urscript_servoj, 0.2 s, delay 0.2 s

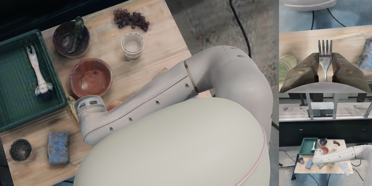R joints -19 44 87 111 -43 73 -88, 347 59 123, -4 1 -100, 11 99 0, 26. Camera 122 33 1277, 27 -12 -96, -41 -91 0
servoj([-0.3253, 0.7682, 1.5174, 1.9314, -0.7588, 1.2701, -1.5437])
rq_move(211)

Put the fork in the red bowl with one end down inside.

servoj([-0.3364, 0.7675, 1.4925, 1.8373, -0.6915, 1.3324, -1.6554])
rq_move(255)
